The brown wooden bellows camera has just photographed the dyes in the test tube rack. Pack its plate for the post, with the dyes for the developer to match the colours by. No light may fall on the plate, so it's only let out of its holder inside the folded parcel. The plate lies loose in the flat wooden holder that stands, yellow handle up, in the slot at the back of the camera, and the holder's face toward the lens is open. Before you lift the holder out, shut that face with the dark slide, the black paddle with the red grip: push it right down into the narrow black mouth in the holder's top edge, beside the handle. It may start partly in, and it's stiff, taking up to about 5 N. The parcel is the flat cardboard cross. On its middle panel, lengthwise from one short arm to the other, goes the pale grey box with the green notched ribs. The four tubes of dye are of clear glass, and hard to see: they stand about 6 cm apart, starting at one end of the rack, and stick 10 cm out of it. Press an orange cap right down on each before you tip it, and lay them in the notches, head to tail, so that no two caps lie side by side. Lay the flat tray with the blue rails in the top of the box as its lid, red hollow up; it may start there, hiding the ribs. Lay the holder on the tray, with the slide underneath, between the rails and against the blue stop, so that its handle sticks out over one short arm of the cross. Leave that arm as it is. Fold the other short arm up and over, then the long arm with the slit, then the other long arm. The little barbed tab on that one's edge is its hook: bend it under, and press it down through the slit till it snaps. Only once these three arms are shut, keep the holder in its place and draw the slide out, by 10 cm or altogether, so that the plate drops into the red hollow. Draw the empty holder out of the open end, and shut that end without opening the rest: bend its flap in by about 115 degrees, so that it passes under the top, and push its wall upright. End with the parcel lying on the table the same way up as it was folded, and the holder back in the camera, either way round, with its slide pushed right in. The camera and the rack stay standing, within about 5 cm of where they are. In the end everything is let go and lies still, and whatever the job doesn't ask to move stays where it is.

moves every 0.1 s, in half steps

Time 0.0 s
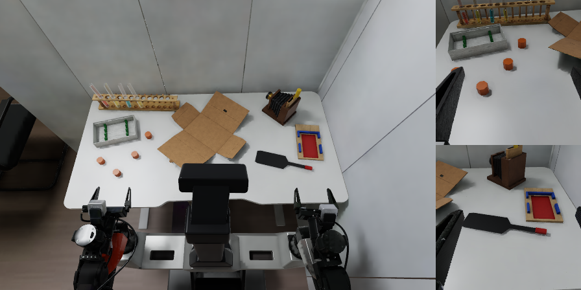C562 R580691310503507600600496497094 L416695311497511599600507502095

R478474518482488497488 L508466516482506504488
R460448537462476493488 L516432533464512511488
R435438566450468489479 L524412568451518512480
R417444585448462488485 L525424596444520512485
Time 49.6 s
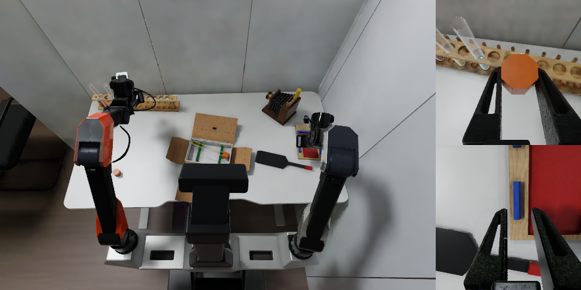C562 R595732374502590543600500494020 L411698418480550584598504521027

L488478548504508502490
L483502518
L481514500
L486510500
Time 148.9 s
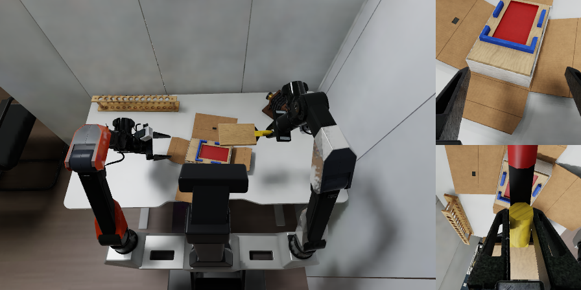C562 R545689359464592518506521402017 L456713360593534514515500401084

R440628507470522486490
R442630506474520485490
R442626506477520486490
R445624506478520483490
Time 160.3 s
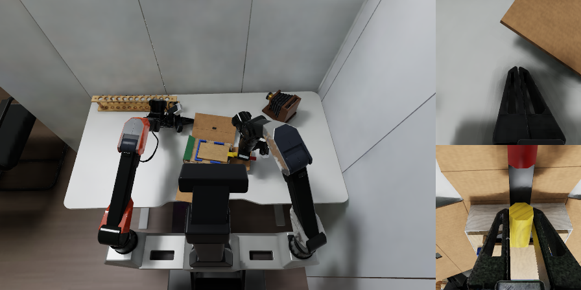C562 R524735360480598503484500401017 L474746413590536525528497404000

L525486513508502497500
L522486512508502497500
L519486512508502497500
L521486511506502499500
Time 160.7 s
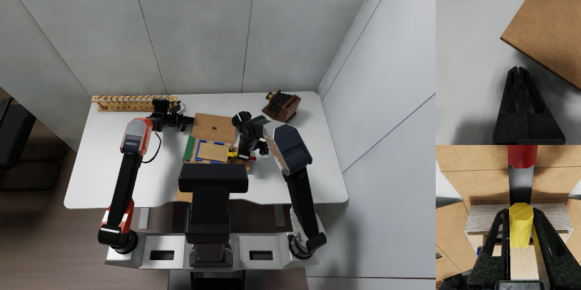C562 R524735360480598503484500401017 L478746414590535525528498404000

L521486511506502499500
L515488509506502499500
L509486506508502497500
L504486507506502499500
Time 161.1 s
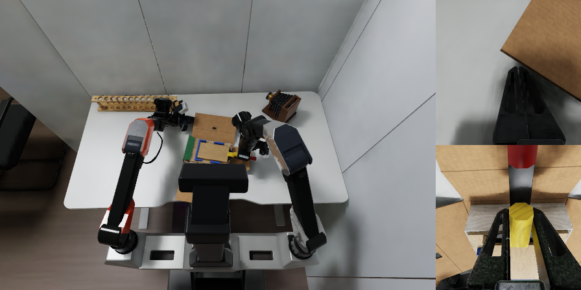C562 R524735360480598503484500401017 L479746415590535525528498404000

L503486505506502499500
L503486505506502499500
L503486505506502499500
L503488505506500499500
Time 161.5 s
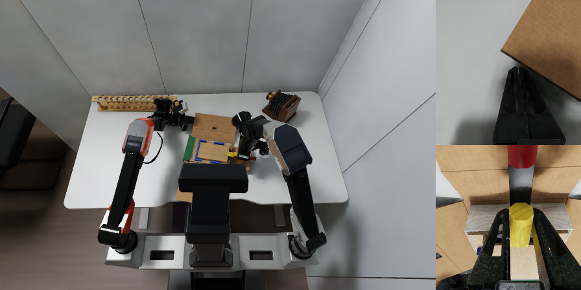C562 R524735360480598503484500401017 L479746415590535525528498404000

L503488505
L502490503
L499490503
L499490503
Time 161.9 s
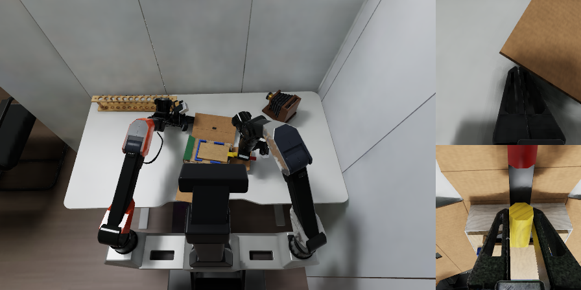C562 R524735360480598503484500401017 L480745415590535525528499404000

L499494503
hold
hold
L501468497500500504500
L500440493498500508500
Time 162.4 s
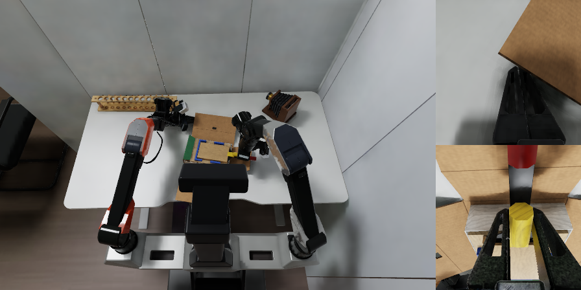C562 R524735360480598503484500401017 L479744414589537525528498404000

L500414486499502510500
L501408478502506511500
L500408467503514505500
L501412457503522501500
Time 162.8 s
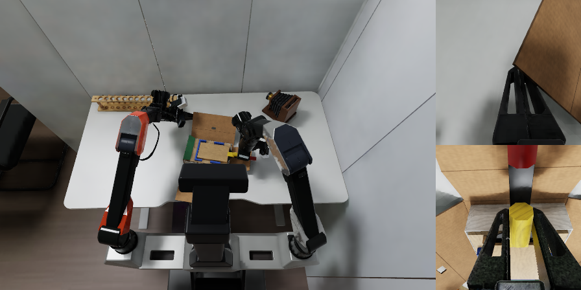C562 R524735360480598503484500401017 L478731408588544519522498402000

L498422444503526498500
L493434440502524499500
L491448437500520504500
L490454435500518507500
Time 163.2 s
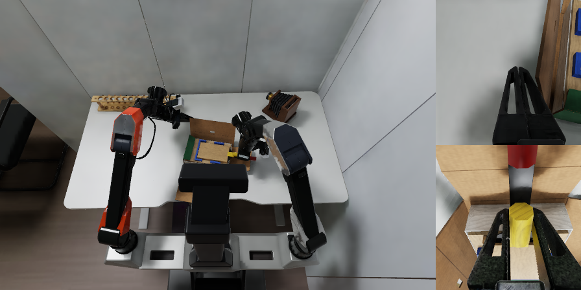C562 R524735360480598503484500401017 L477721396589546505506500400000

L496468455499510506500
L496476453500512507500
L493486436500518512500
L495490451496512509500
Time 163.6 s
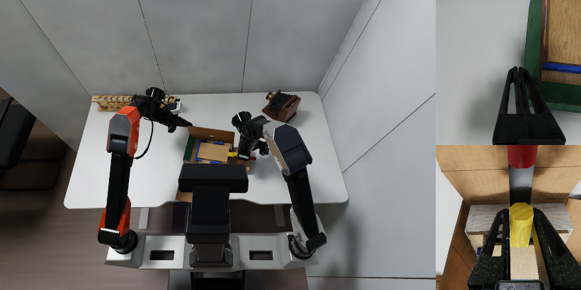C562 R524735360480598503484500401017 L475717386586551497496500400000

L496498448497516511500
L494510433501524516500
L497510450497518511500
L499518461496506505500
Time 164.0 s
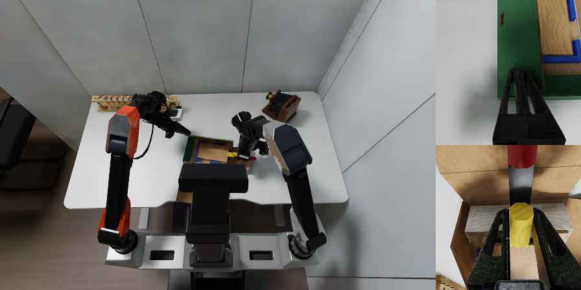C562 R524735359480598503485500401017 L474719377581557488485502401000

L497530464
L495534458
L497522469
L498522478497502507500
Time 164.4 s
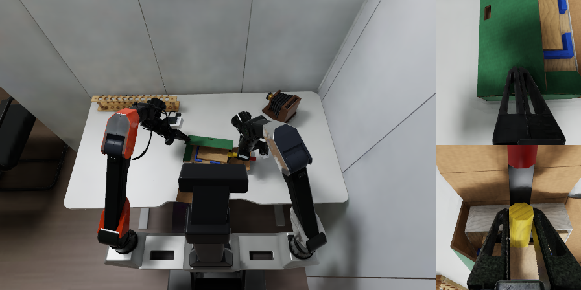C562 R524735359480598503485500401017 L473723372581557488485502401000

L499524487498502508500
L499526487498500508500
L500526488498500508500
L500522488498500508500
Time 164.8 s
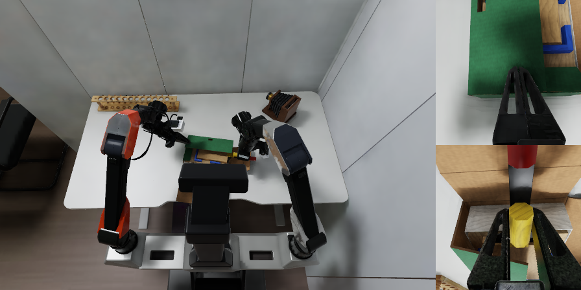C562 R524735359480598503485500401017 L473726371579561489485501401000

L498520489500500507500
L498522489499502506500
L498522489497502507500
L499518491496500505500
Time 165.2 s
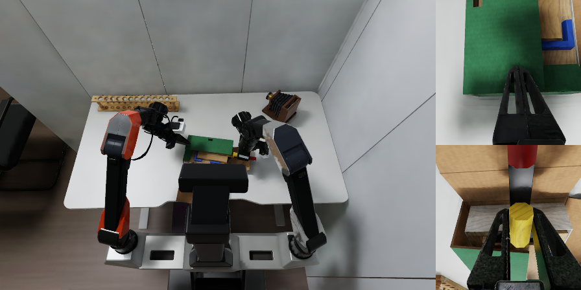C562 R524735359480598503485500401017 L473728370577563489484502401000

L499516491
L500512493
L499510494
L500508496
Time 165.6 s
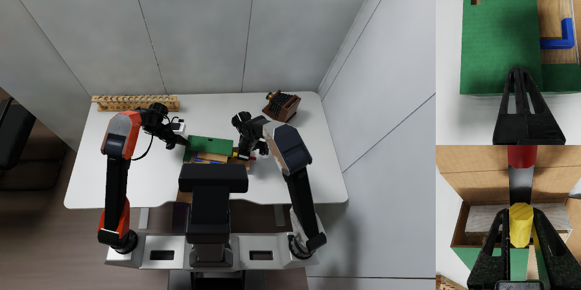C562 R524735359480598503485500401017 L473729370577563489485502401000

L500508496
L500508496
L501506497
L499504498
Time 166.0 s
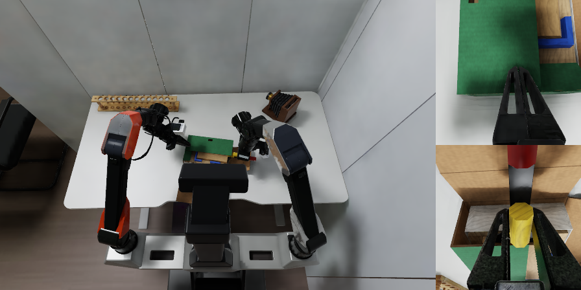C562 R524735359480598503485500401017 L473730369576564488484501401000

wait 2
L494476483
L487448468
L475448431502500496500
L465454406506498491500
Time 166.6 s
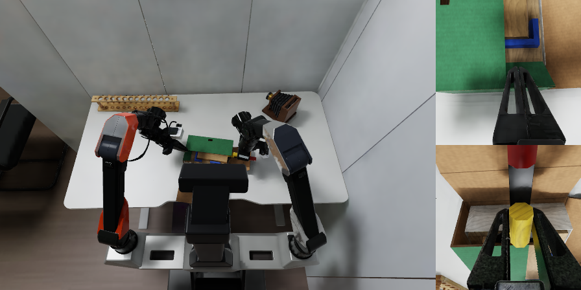C562 R524735359480598503485500401017 L469727359575564485484497401000

L457470386504498491500
L457478386506496491500
L459498389506496491500
L459514389505496490500
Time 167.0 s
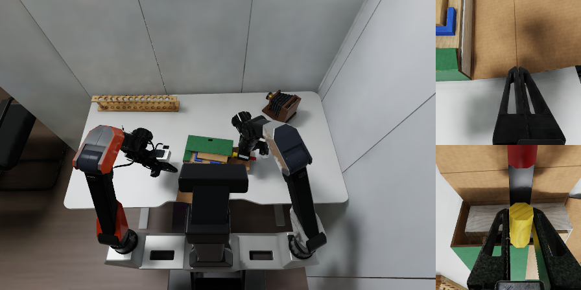C562 R524735359480598503485500401017 L461727335578561486484498401000

L464544405504496491500
L467570417503494493500
L492576439501494494500
L516576450497496495500
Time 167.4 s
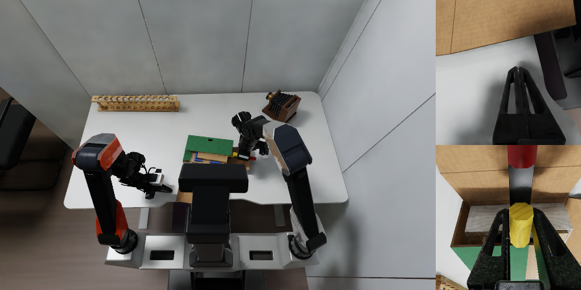C562 R524735359480598503485500401017 L457741320580559490487500401000

L547546477
L568518495
L550500504504504495500
L520496502507506496500
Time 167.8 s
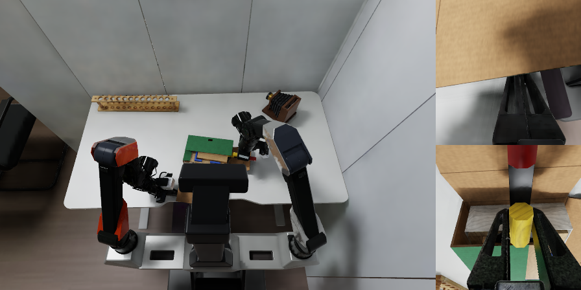C562 R524735359480598503485500401017 L466746319581558489487499401000

L504496502
L504494507
L503494508
L503494508
L501494506
L502496503
L501496502
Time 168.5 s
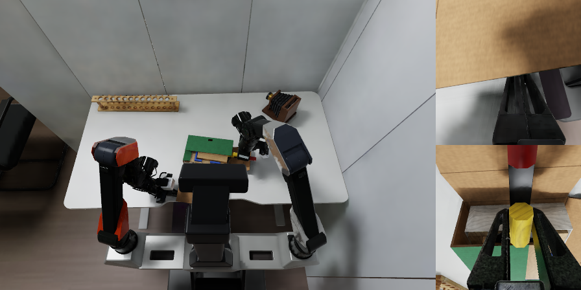C562 R524735359480598503485500401017 L466746319581558488486499401000

hold
L501472513
L501446528
L504424545
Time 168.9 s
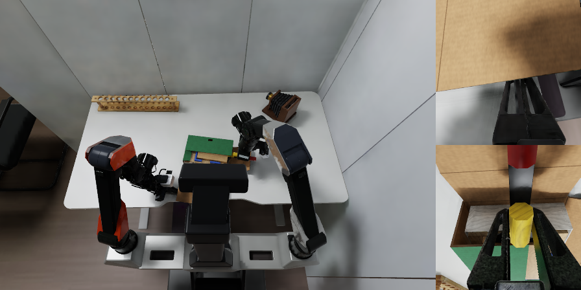C562 R524735359480598503485500401017 L466740320580558486486495401000

L506418548508498497500
L509420556508498497500
L509424560508500497500
L510434569508500497500
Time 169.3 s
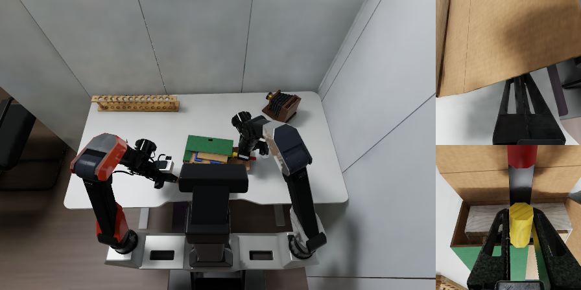C562 R524735359480598503485500401017 L467727329580558487487495401000

L511442574508500497500
L511454578506500499500
L511464578
L510480572
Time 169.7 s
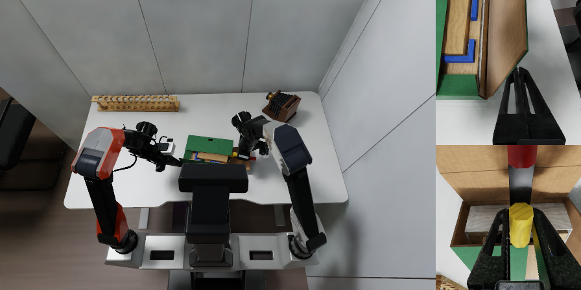C562 R524735360480598503484500401017 L469718343581558488487498401000

L508488566
L504464526
L498436489
L504398483
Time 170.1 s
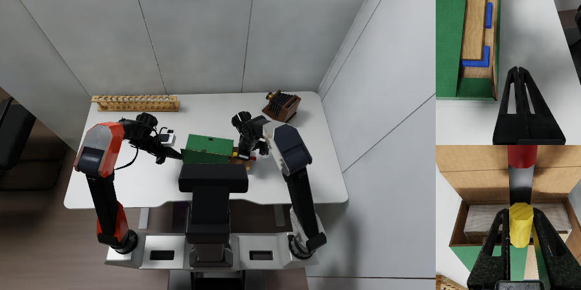C562 R524735360480598503484500401017 L469713347581558487487497401000

L511374495506500499500
L540414501508500497500
L563464496506502499500
L566496489
